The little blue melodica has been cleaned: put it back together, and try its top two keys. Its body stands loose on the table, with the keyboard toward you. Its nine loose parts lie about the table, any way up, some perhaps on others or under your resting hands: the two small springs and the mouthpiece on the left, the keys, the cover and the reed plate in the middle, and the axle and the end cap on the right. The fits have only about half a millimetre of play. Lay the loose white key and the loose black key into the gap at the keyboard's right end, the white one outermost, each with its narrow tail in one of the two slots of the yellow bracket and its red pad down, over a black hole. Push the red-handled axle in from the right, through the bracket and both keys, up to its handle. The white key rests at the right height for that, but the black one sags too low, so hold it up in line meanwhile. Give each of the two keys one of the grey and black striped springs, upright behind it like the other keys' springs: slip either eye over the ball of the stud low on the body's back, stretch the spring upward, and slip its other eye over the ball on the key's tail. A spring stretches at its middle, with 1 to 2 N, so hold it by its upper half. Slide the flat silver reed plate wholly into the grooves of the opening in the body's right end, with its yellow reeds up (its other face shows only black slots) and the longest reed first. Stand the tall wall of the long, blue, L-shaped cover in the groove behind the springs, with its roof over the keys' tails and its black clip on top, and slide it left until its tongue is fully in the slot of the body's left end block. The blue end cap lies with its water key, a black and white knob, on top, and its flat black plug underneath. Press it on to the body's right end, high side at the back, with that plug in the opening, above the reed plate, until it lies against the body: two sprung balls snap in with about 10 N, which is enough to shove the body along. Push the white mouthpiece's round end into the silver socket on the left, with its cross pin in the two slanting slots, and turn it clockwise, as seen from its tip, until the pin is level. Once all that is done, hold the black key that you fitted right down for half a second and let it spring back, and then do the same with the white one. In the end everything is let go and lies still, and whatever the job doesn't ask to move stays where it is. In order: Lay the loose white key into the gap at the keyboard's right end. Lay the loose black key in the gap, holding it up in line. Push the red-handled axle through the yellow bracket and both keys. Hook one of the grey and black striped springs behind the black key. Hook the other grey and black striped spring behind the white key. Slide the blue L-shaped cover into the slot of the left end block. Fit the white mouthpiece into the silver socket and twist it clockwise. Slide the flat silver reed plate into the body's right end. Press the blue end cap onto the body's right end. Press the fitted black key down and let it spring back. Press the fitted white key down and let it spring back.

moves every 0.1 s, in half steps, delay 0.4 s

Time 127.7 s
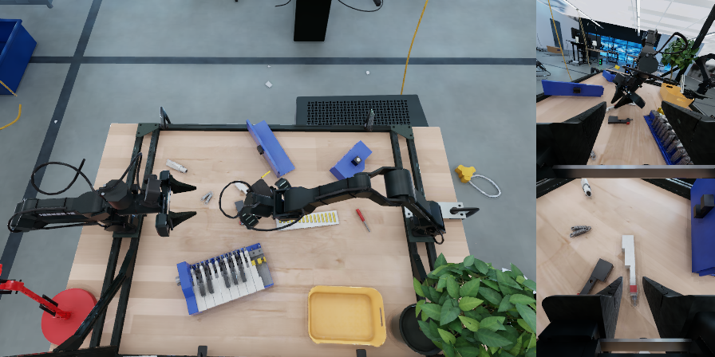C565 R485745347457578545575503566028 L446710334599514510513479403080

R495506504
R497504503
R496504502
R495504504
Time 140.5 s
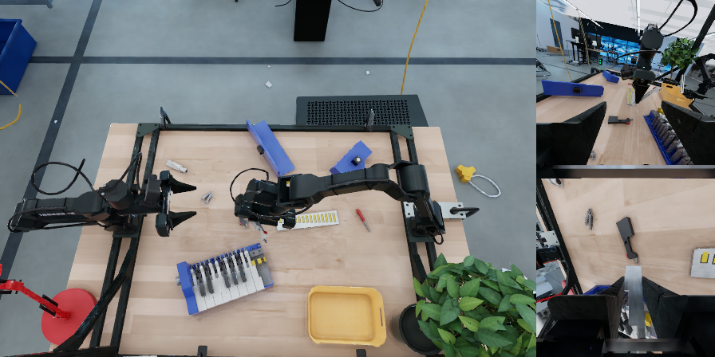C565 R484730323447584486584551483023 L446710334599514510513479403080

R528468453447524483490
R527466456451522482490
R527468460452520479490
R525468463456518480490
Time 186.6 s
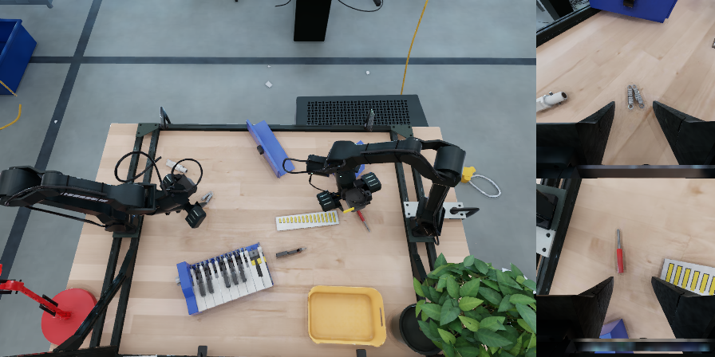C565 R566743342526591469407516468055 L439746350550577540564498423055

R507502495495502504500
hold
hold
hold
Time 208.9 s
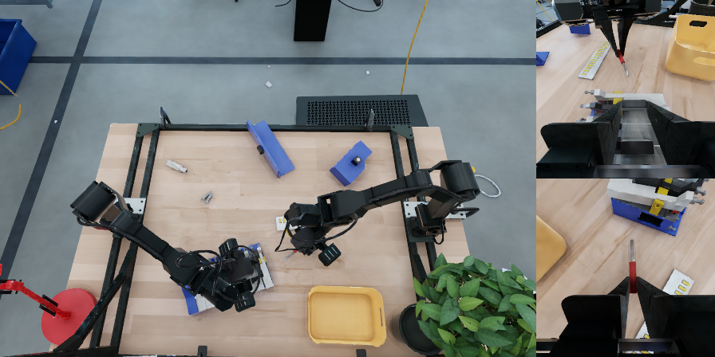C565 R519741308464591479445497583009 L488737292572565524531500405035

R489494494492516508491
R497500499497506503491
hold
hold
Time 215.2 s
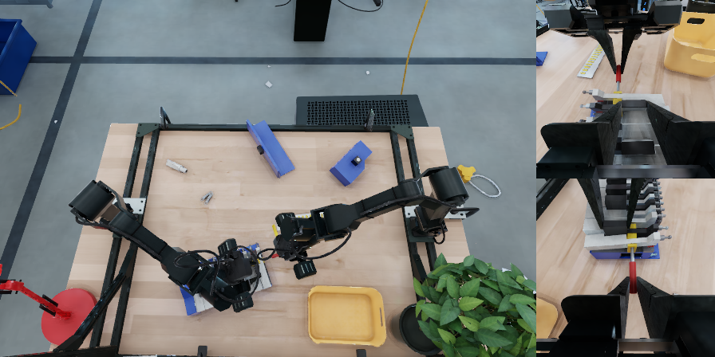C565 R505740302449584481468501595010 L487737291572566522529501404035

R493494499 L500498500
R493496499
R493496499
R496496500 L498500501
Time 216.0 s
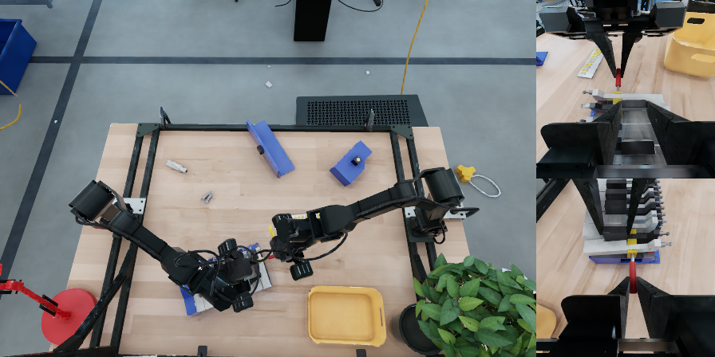C565 R503740301449584481468502595010 L487737291572566522529501404035

R497498499 L503498497
L499498498
R495498498 L497500499
R492500497 L500500500
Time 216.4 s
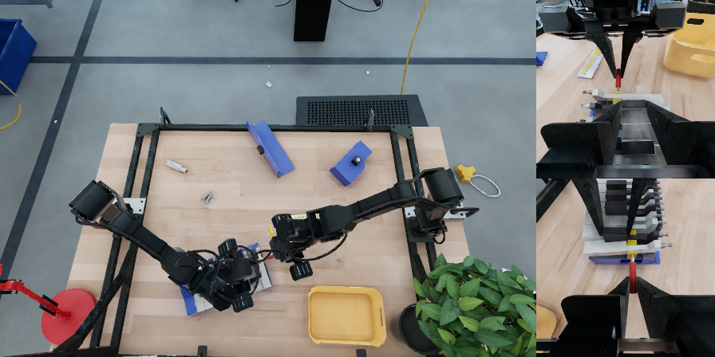C565 R503740301449584481468502595010 L487737291572566523529501404035

R492500497
R490498498
R496500500
R495500498
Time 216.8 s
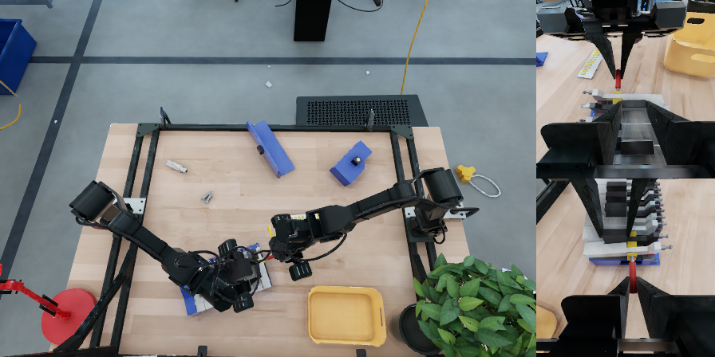C565 R502740301449584481468502595010 L487737291572566523529501404035

R494502501
R493500499
R494500496
R495500498
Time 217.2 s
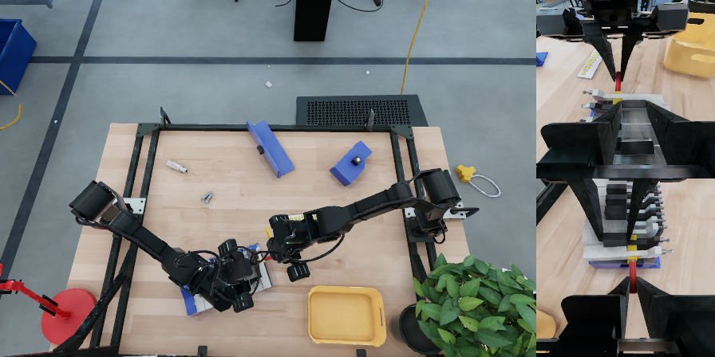C565 R501740301449584481468501595010 L487737291572566523529501404035

hold
hold
hold
R498500501500500500515 L501500502498498501514
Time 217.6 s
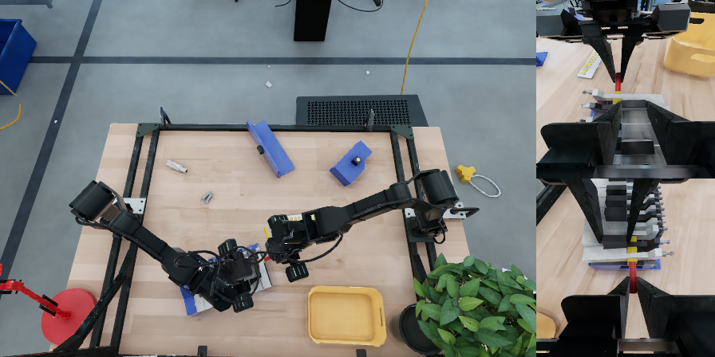C565 R500740300449584481468502595010 L487738291572566523529501404035

R498500501500500500515 L501500502499498498509
R496500500498502501512 L500502500500500500506
R504506498
R504508500
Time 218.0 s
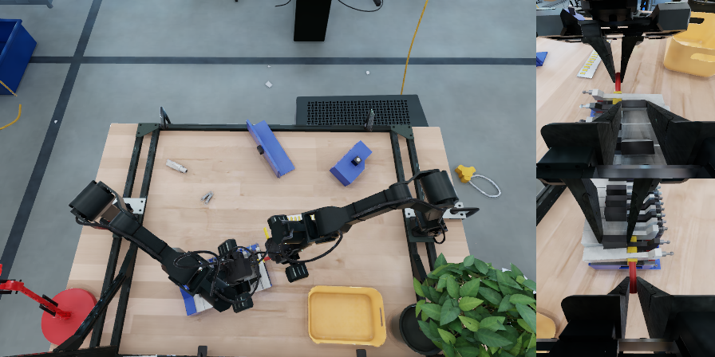C565 R500740300449584481468502595011 L487737291572566523529501404037

R503504501
hold
R500480500 L500480500
R501462502 L500460500
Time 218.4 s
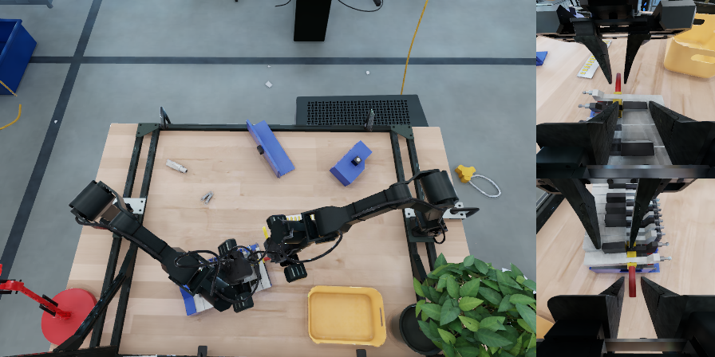C565 R499739300448583481468502595023 L487737291572566523530500404044

R500448500500500500532 L500450500500500500512
R500448500501500502532 L498450501500500500512
R500468500501500502520 L501470502500500500507
R498488501 L500490500
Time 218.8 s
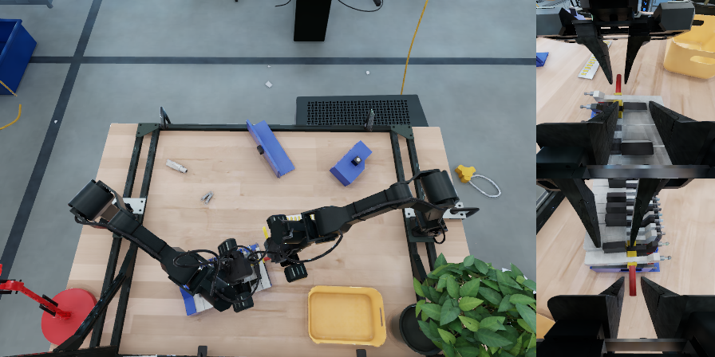C565 R499736300448583481468502595023 L487734291572566523530501404044

hold
hold
hold
R514492503499500498500
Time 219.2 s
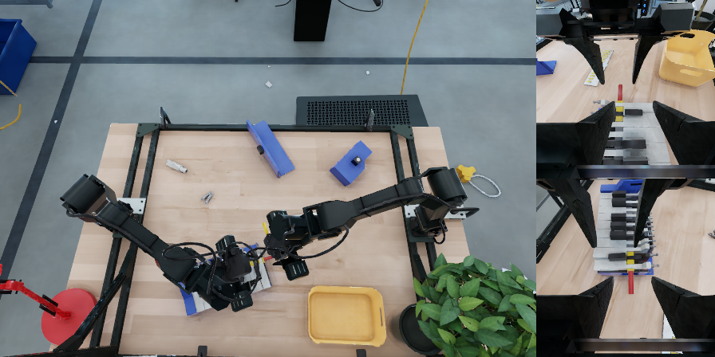C565 R499729300448583481468502595054 L488727291572566523530500405055

R550474509501502493500
R591458515503504486500
R614454523504506483500
R612462522503506486500
R579478516502506490500
R534492507
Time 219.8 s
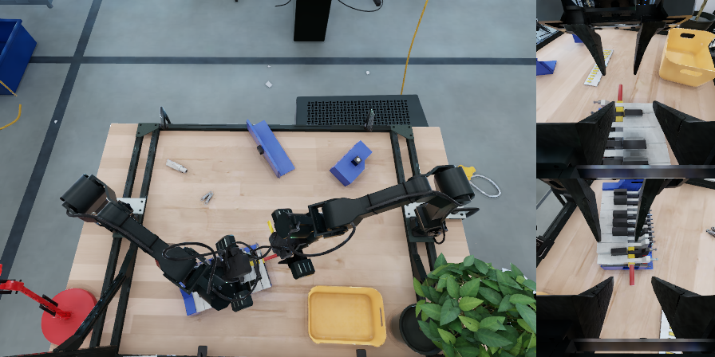C565 R508724301451585482469502595054 L487727291572566523530500404055

R509498501
hold
hold
hold
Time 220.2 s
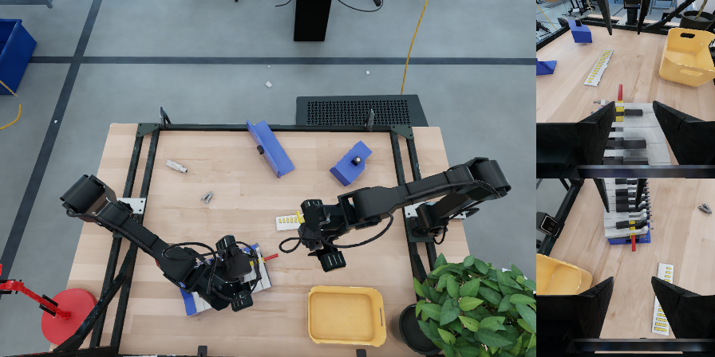C565 R524719305457589485473503596054 L487727291572566523530500404055

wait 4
L493480509
L486460517
L488472514
L497492503
hold
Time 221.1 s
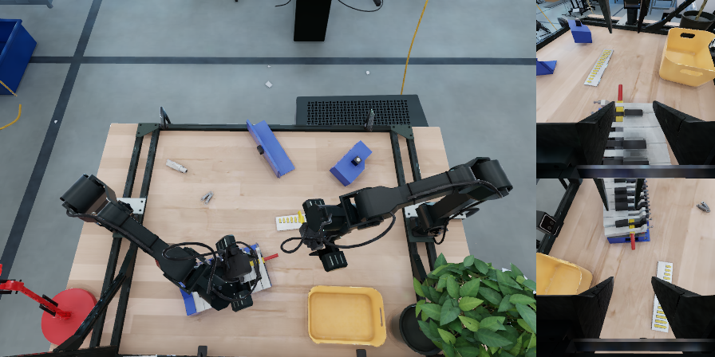C565 R524718304457589486473503596054 L487726292572566522530500404055

hold
hold
hold
L494506516498494501500
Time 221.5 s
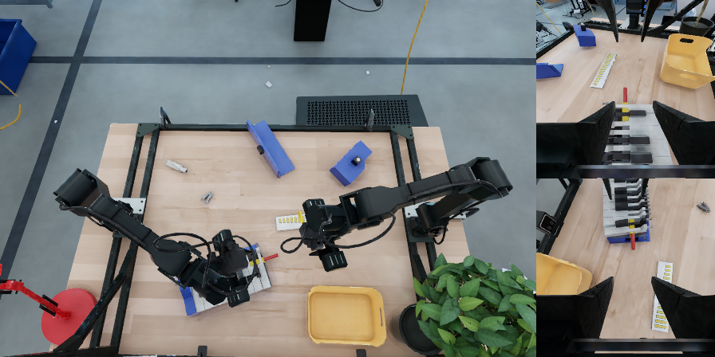C565 R524718304457589486473503596054 L486722294572566523530501405055

L478520555497482503500
L454540607496466506500
L424558643495452509500
L397568662495442509500
L378572661494440507500
L367570646496440506500
L370560619498446505500
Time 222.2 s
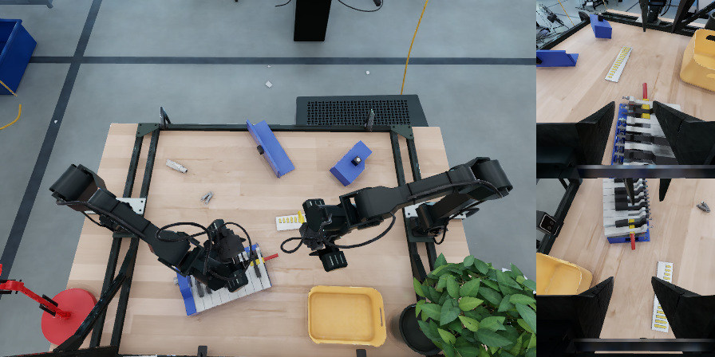C565 R524718304457589486473503596054 L477729311564569535549499413055

L391544586499456503500
L428528550498474501500
L471512519498490501500
L495502504
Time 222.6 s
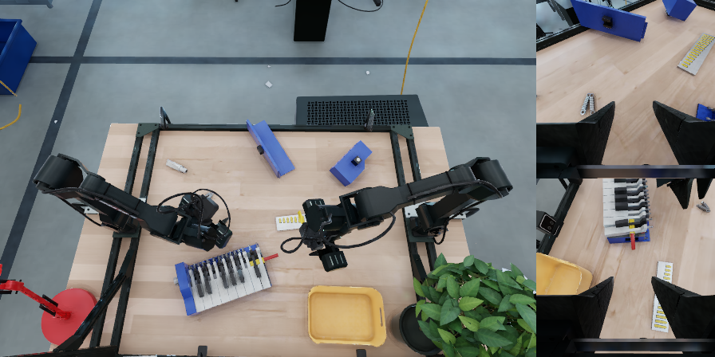C565 R524718304457589486473503596054 L451742340542572555580500440055

hold
hold
hold
L500504500502500499463
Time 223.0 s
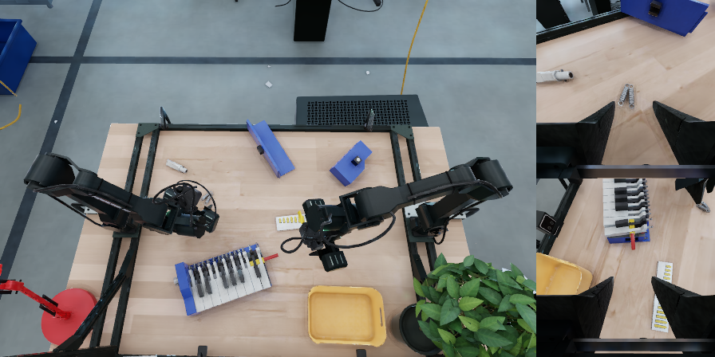C565 R524718304457589486473503596054 L442745346535573559586500449055

L501506502503500501463
L502508504503500503475
L500508504503500503494
L499508503
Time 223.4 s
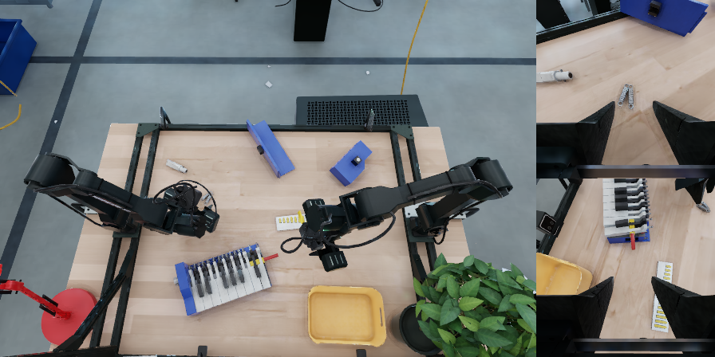C565 R524718304457589486473503596054 L442746346535573559586500449043

L502506504503500501500
L503510507
L504510509
L504508509
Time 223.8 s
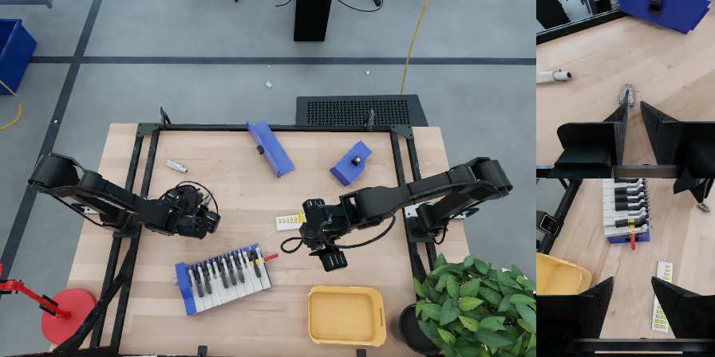C565 R524718304457589486473503596054 L443747347534572560586502449018

L501508508
L503508507
L503508507
L503508507
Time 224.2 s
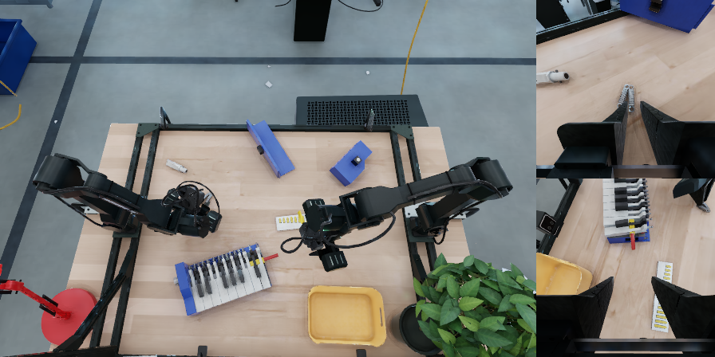C565 R524718304457589486473503596054 L444749348534572561586503449018

L501508506
L501504502
hold
L500500500501500502482
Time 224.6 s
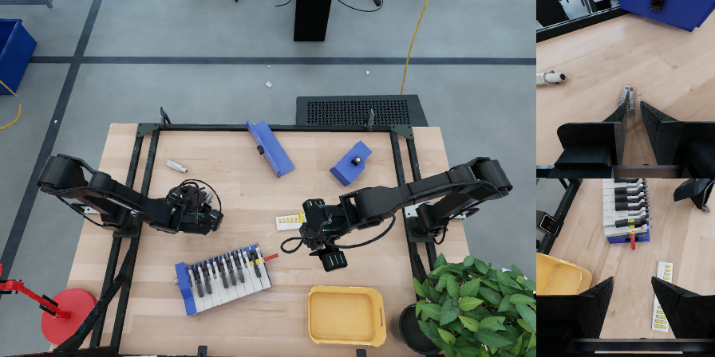C565 R524718304457589485473503596054 L444751350534572561586503449018

L500500500501500502482
L500500500500500500493
L499500503500500500493
L500498500500500500493
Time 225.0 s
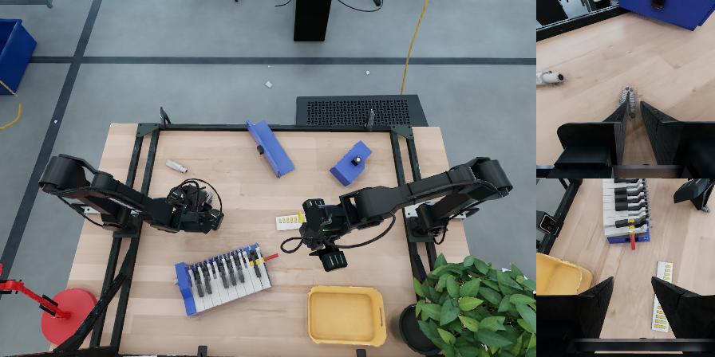C565 R524718304457589485473503596054 L444751350533572561586503449009

hold
hold
hold
hold
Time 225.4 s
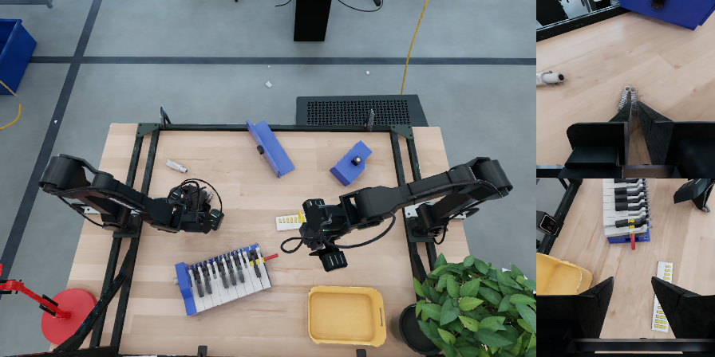C565 R524718304457589485473503596054 L444751350533572561586504449009

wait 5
L503484501
L503468501
L500458500
L497454499
L500434500
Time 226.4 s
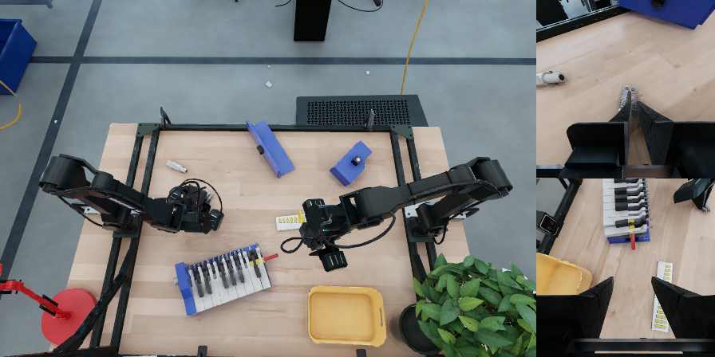C565 R524718304457589485473503596054 L445750350533572561586503449009

L498416501
L498406501
L498406501
L497406499
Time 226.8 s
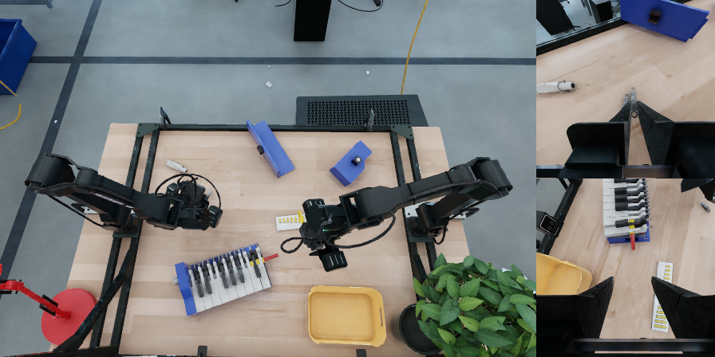C565 R524718304457589485473503596054 L444740350533572561586503449009

L500404500
L500444500
L500482500
hold
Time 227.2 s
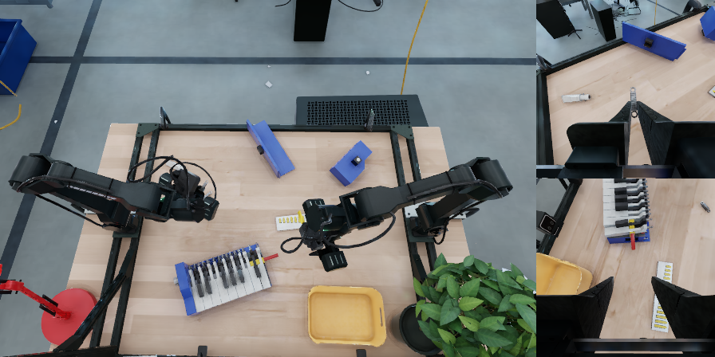C565 R524718304457589485473503596054 L444721350533572561586503449009

hold
hold
L501504497
L506510493494500501493
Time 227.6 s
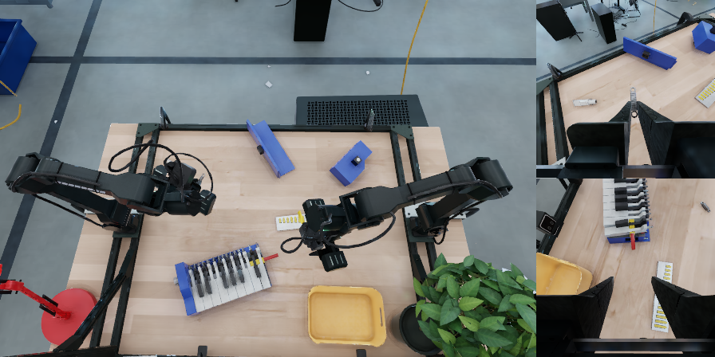C565 R524718304457589486473503596054 L444713350533572561586503449009

L512520486485498500493
L518530481476496499493
L523536473470494500493
L527542467463492501493
L533544460457490501493
L537548454452488501493
L537550449449486502493
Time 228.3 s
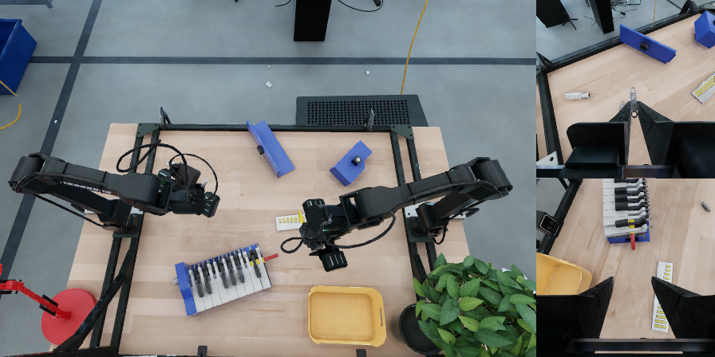C565 R524718304457589486473503596054 L447719346532580551587496451009

L538548447444484502493
L539546444442482503493
L543542442441482504493
L544536444440480506493
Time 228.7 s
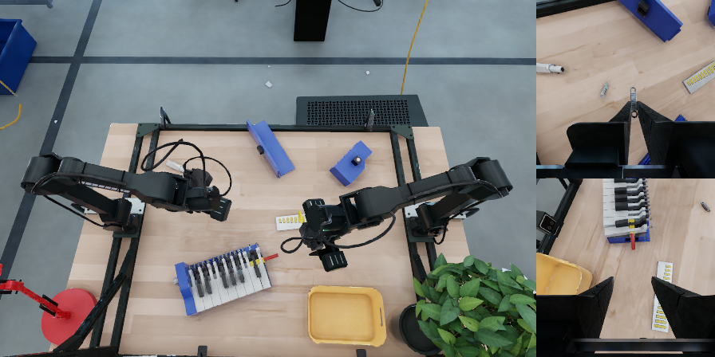C565 R524718304457589486473503596054 L454728337527593525591483463009

L543530447438480507493
L541524450438478507493
L540520457440478508493
L537514460443480509493
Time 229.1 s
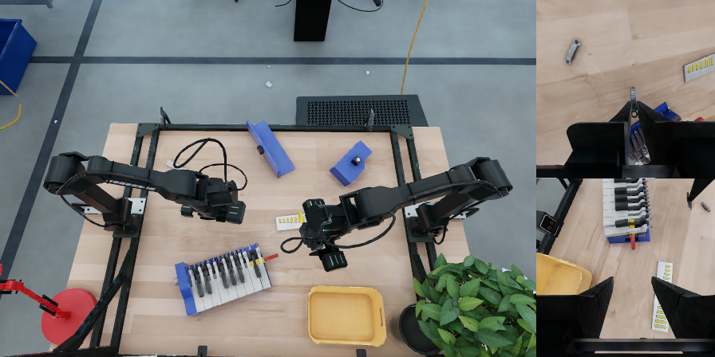C565 R524718304457589486473503596054 L462737326523597490596475484009

L536508467445482508493
L532504473449484509493
L531500480454484509493
L525498487460486508493
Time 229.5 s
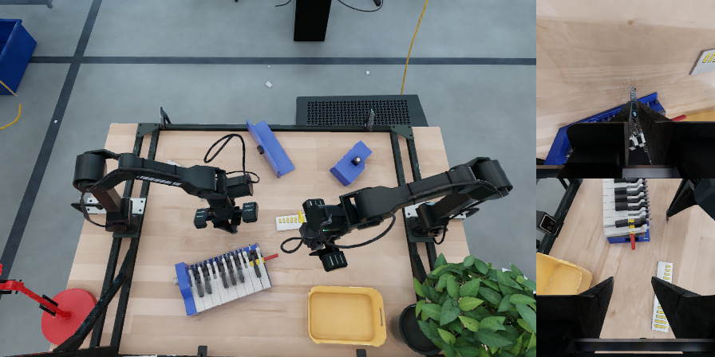C565 R524718304457589486473503596054 L470741316522586455597480509009

L521498489466490506493
L517498493472492506493
L514498496479494502493
L506498499487496501493
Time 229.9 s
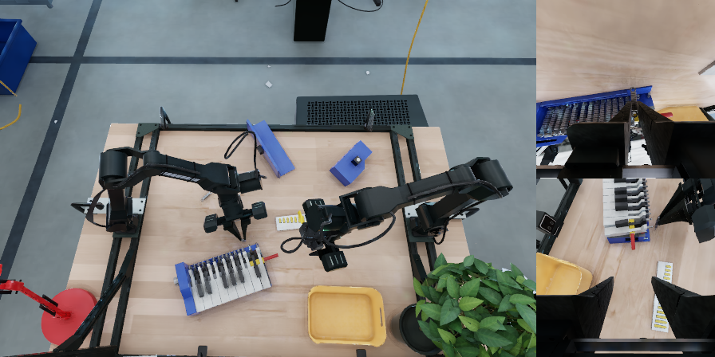C565 R524718304457589485473503596054 L477742312525569432596491526009

L504498500
hold
hold
hold
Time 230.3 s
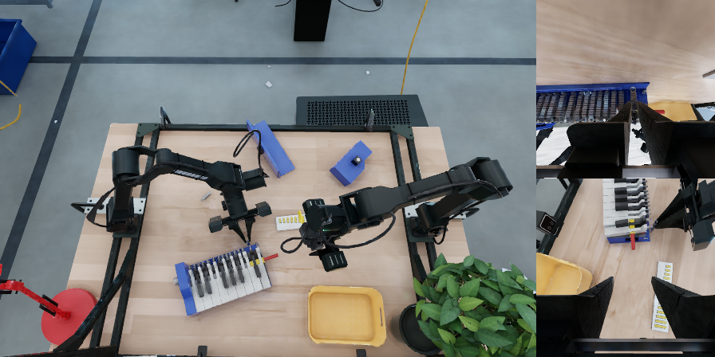C565 R524718304457589485473503596054 L479741311527559424595498531009

hold
L502502495
L502506488
L504504485
L503504488501500502493
L501504493
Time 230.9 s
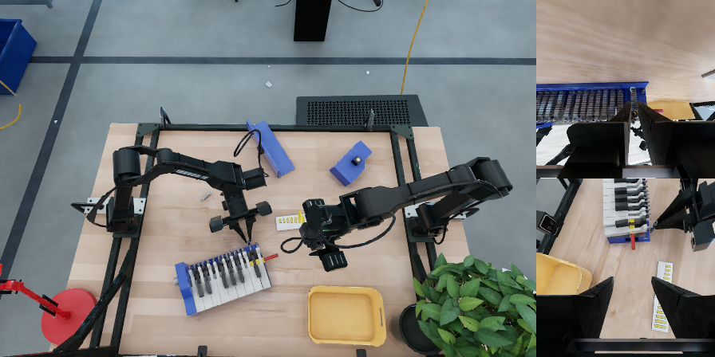C565 R524718304457589485473503596054 L480741311527558423595498532009

L502502495
L503500492
L502500495
L503500492
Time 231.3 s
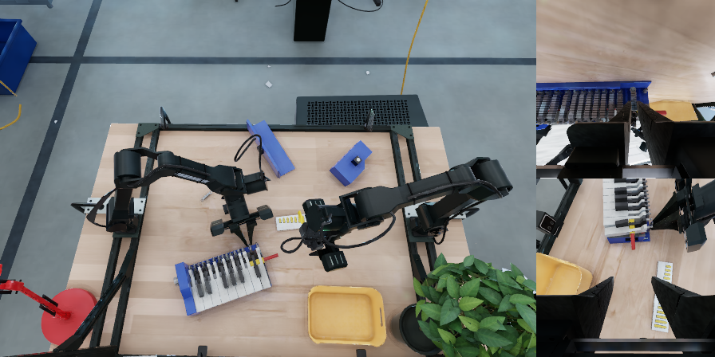C565 R524718304457589485473503596054 L480742308526559423595499531009

L503502492
L500502496
hold
hold
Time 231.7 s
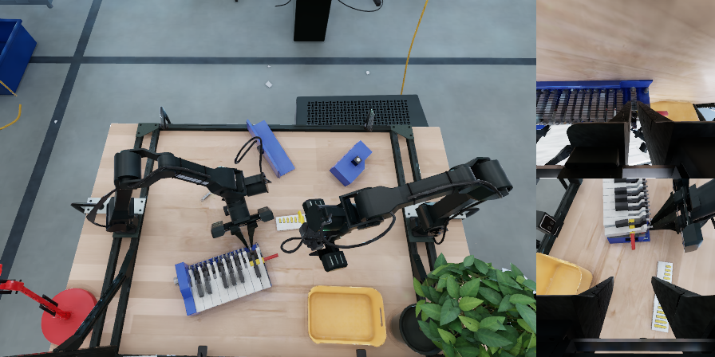C565 R524718304457589485473503596054 L481742307526559423595499532009

hold
hold
hold
L499492503488502497493
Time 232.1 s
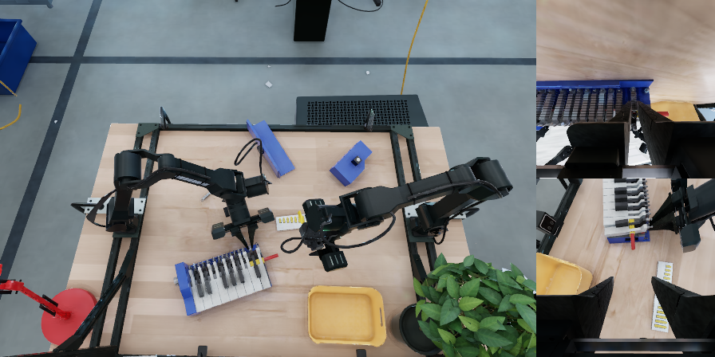C565 R524718304457589485473503596054 L481742306526559424595499532009

L499484507476502491493
L499482507482502493493
L499482503492500497493
L500484500502500499493
L501482502504500500493
L502486499
L500494500
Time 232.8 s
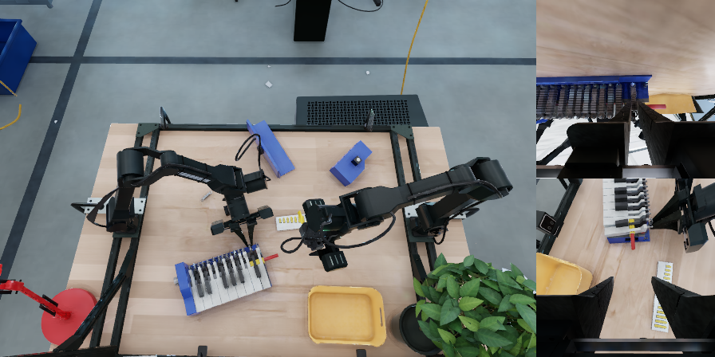C565 R524718304457589485473503596054 L480739307527550418595499531009

hold
hold
hold
hold
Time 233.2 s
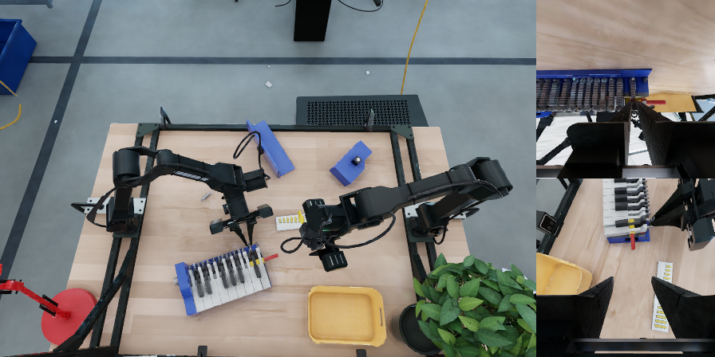C565 R524718304457589485473503596054 L480737308527551419595499531009

hold
L503500497507500501493
L504502494515500504493
L503500492515500504493
L503498492517500504493
L503500492519500505493
L502502495518498506493
L501500497508498503493
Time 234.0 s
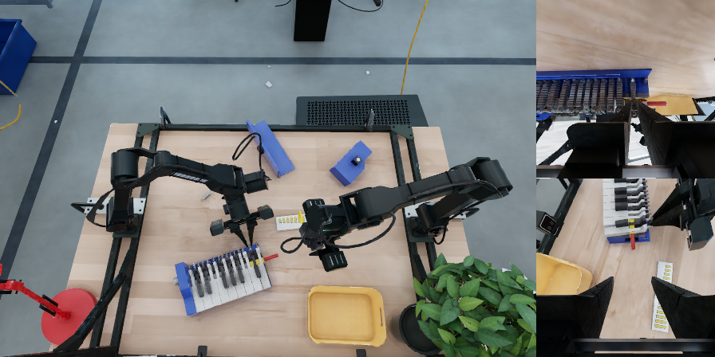C565 R524718304457589485473503596054 L481738307526558423595498531009

hold
hold
hold
hold
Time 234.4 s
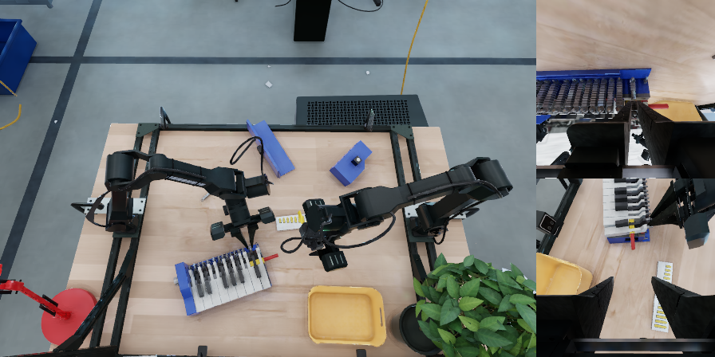C565 R524718304457589485473503596054 L481738306525566429595498531009

hold
L500504500
L503508501497502499493
L500506500
L500506500
L501506502497500499493
L500506500
L500502500
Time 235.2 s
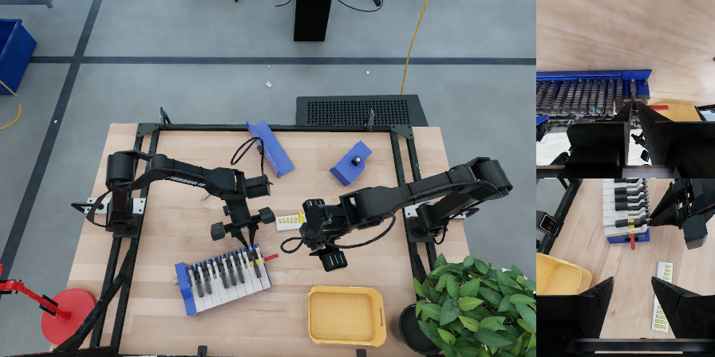C565 R524718304457589485473503596054 L481739306524565428595499531009

hold
hold
hold
hold
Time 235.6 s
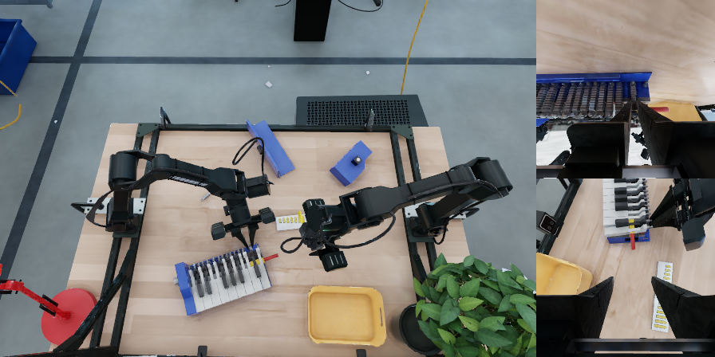C565 R524718304457589485473503596054 L481739306524564427595499531009

hold
L500502500500500500514
L500500500500500500509
L500500500500500500506
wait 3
L496492515
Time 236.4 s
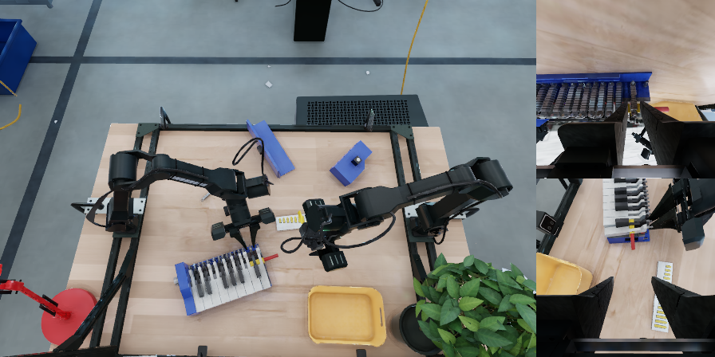C565 R524718304457589485473503596054 L481739306524564427595498530018

L491482525
L490478533500500500538
L490478533499500498538
L495486519499500498526
L498494505500500500506
hold
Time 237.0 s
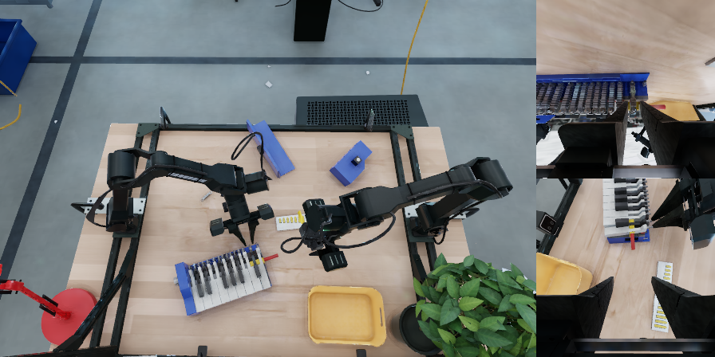C565 R524718304457589485473503596054 L480737310524564427595499531029

hold
hold
hold
L492482506
